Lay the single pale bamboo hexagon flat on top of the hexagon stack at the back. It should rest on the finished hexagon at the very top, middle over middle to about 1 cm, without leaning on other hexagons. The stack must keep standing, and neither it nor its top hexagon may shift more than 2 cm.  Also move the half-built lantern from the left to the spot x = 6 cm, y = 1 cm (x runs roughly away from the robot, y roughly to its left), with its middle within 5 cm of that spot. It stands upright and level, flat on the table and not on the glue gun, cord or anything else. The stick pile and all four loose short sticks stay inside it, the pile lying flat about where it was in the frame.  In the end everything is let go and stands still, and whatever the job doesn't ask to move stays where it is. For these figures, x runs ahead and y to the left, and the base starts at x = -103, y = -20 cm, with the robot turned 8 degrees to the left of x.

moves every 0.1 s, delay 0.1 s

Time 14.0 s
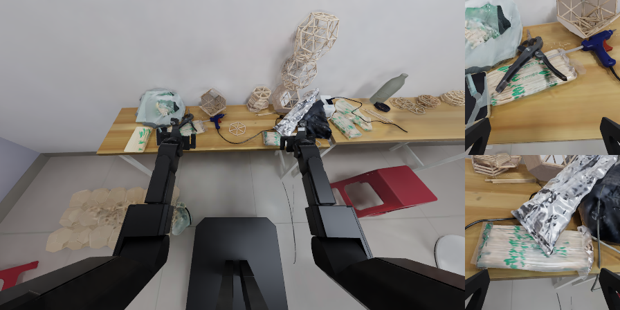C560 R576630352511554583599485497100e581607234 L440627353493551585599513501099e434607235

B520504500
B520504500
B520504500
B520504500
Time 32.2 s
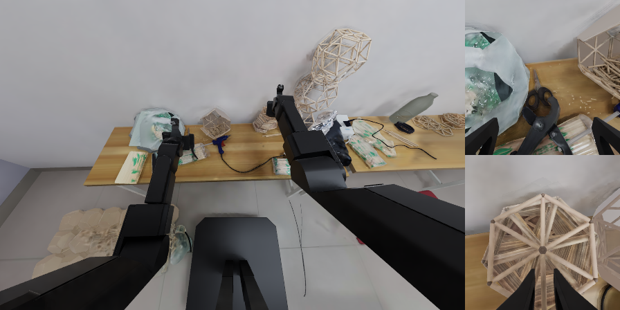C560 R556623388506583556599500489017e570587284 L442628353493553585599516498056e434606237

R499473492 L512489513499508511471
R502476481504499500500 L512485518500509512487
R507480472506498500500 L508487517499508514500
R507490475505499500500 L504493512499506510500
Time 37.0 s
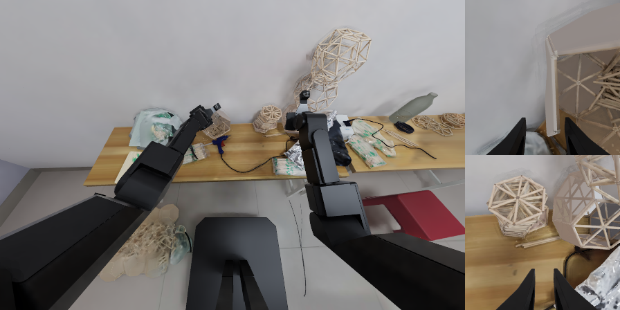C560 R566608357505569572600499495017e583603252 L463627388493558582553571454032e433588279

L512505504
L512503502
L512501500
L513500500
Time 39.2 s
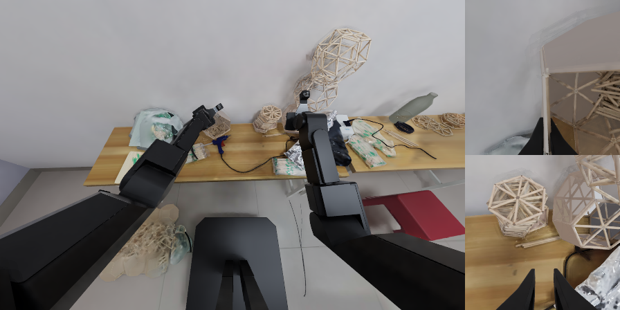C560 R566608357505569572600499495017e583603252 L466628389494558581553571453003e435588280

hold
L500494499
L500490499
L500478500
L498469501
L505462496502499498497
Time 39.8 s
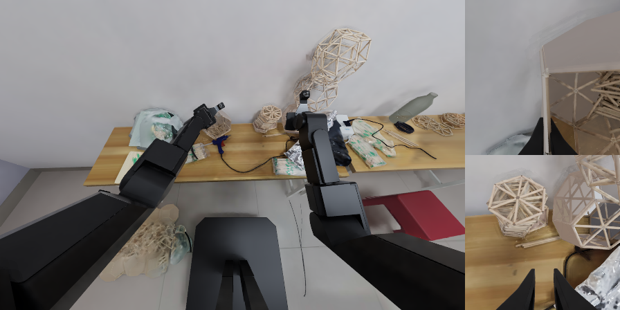C560 R566608357505569572600499495017e583603252 L469624387495560580552570451003e435588280

L507460491502498498497
L517472485503500498497
L523489478502500498497
L523504475
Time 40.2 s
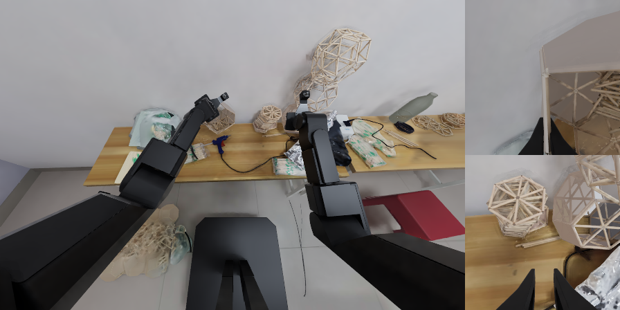C560 R566608357505569572600499495017e583603252 L473613383492558581554571454003e436589278

L532503476
L534497477
L531496479
L530498478
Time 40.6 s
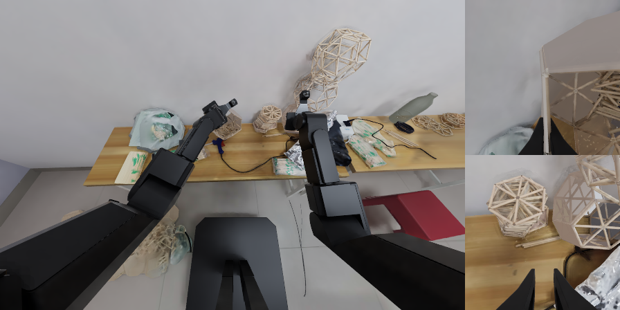C560 R566608357505569572600499495017e583603252 L484614375494559581554570453003e441594273

L529499476
L530499477
L532503477
L530505477
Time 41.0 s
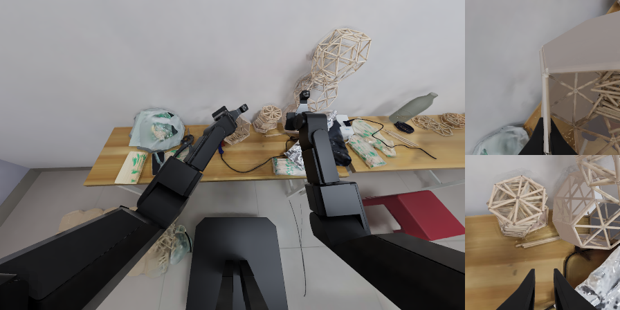C560 R566608357505569572600499495017e583603252 L494614367493558581554571454003e446597270

L526507479
L517515485
L508519492
L503523494
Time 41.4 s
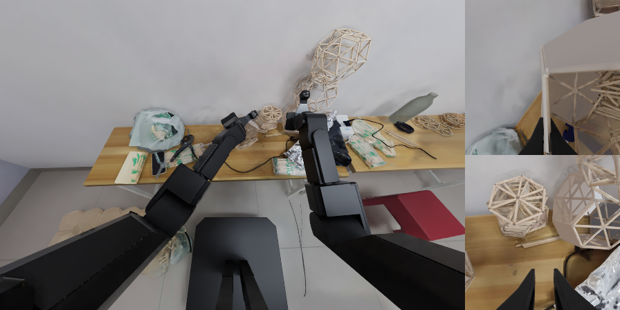C560 R566608357505569572600499495017e583603252 L502618363494557582554571455003e451600267

L502521493e497500498
L503517494e496499500
L500514496
L495514498
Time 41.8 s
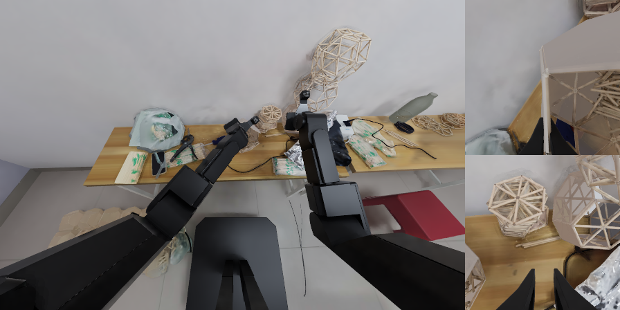C560 R566608357505569572600499495017e583603252 L504623361495558582554570454003e451600266

L494513499
L495511498
L495511498
L496511498
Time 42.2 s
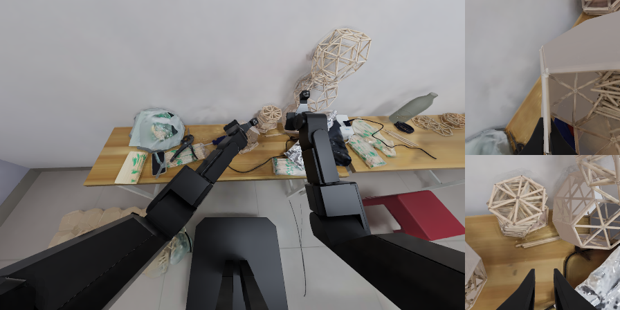C560 R566608357505569572600499495017e583603252 L504625362495558582554570454003e451600266

L495511497
L495509497e492498502
L496508497e492498502
L495508497
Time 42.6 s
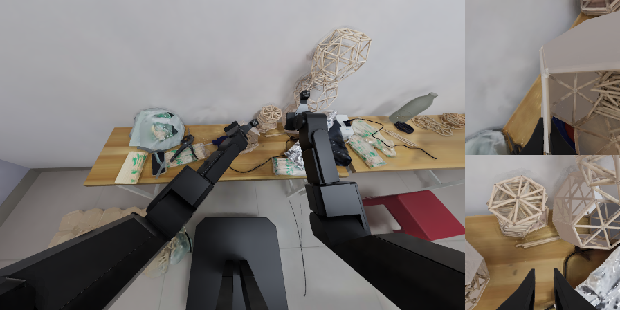C560 R566608357505569572600499495017e583603252 L506628360496558581554569453003e451600266

L489504501
L488503502
L488503502
L488503502
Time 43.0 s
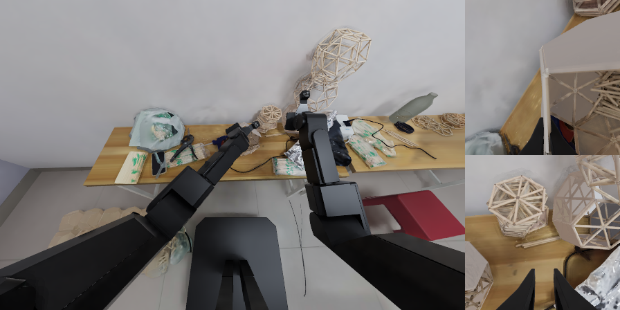C560 R566608357505569572600499495017e583603252 L505628360496558581554570453003e451600266

L491502501
L497501500
hold
hold
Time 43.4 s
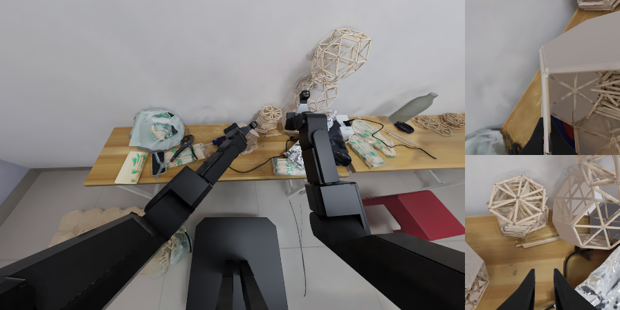C560 R566608357505569572600499495017e583603252 L503628360495558581554570453003e450600266

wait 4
L499500500500500500529
L499500500500500500529
L500500500500500500522
L502499500500500500505
L503499500
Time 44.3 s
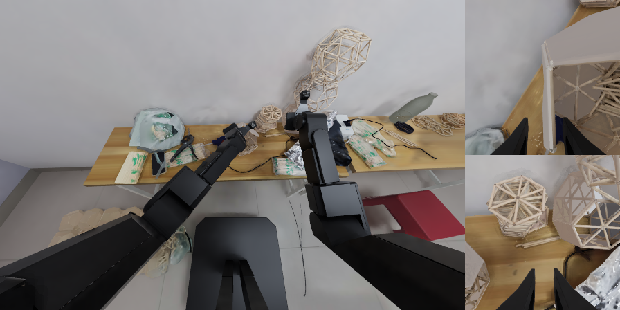C560 R566608357505569572600499495017e583603252 L502629361494558581554570454031e449600266

L503499500
L503499500
L503495495
L502492491
L505483482
L504481472
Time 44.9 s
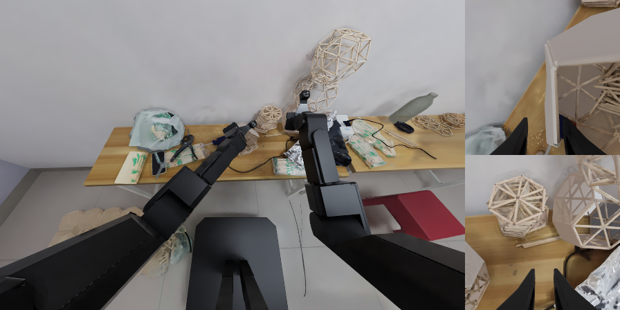C560 R566608357505569572600499495017e583603252 L503625359493559581554570454031e448600265

L503477466
L501472466
L502467474503502499500
L503469478503502499500
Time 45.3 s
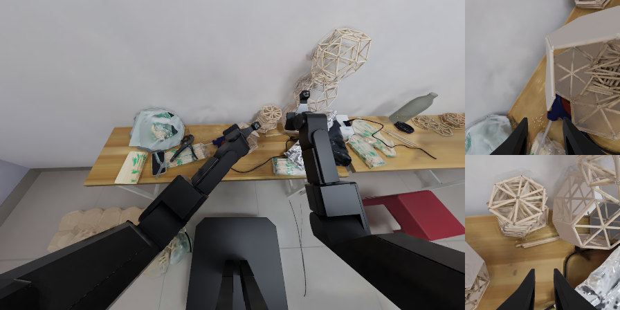C560 R566608357505569572600499495017e583603252 L503615347493558581554570454031e446602260

L502479483
L501487487
L500496491
L499501493
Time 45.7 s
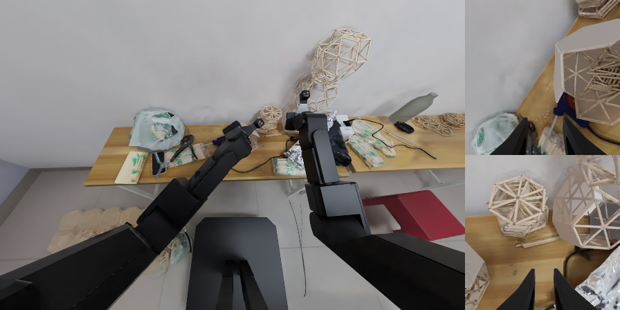C560 R566608357505569572600499495017e583603252 L504608344494557582554571455031e446603259

L499504494
L499505494
L499504494
L499504494
L499503496
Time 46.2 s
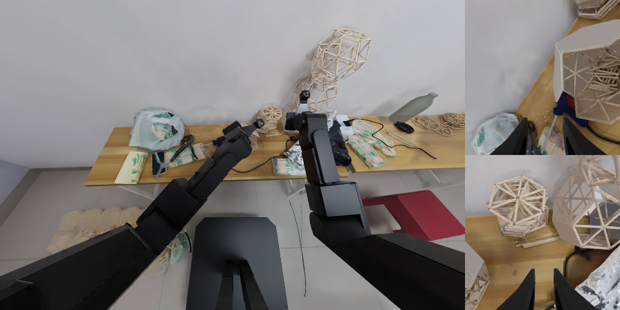C560 R566608357505569572600499495017e583603252 L504609343494557582554571454031e445603259

hold
hold
hold
hold
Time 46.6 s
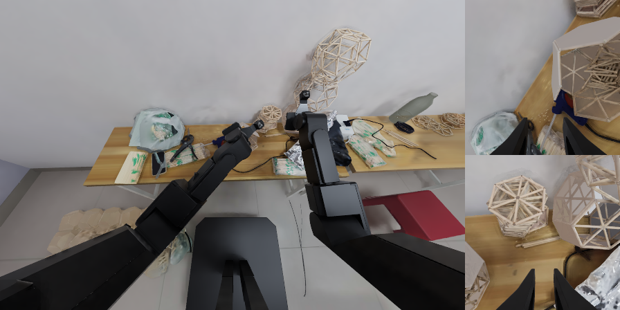C560 R566608357505569572600499495017e583603252 L504609343494557582554571454031e445603258

hold
hold
hold
hold
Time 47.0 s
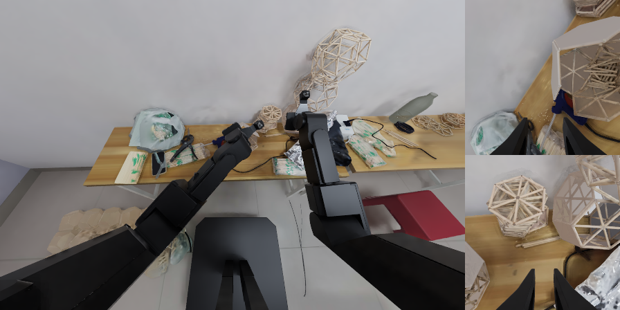C560 R566608357505569572600499495017e583603252 L504609343494557582554571454031e445603258

hold
hold
hold
hold
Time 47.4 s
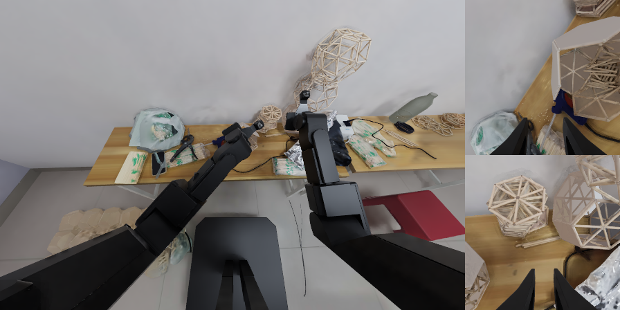C560 R566608357505569572600499495017e583603252 L504609343494557582554571454031e445603258

hold
hold
hold
hold
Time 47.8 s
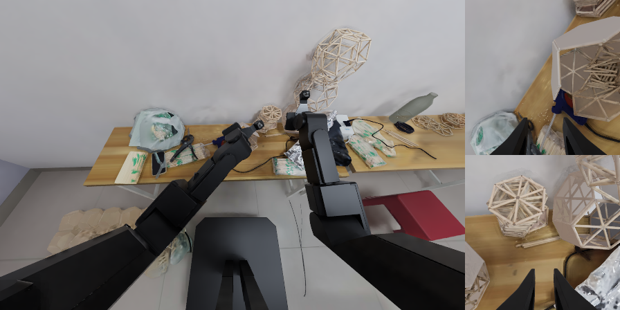C560 R566608357505569572600499495017e583603252 L504609343494557582554571454031e445603258

done
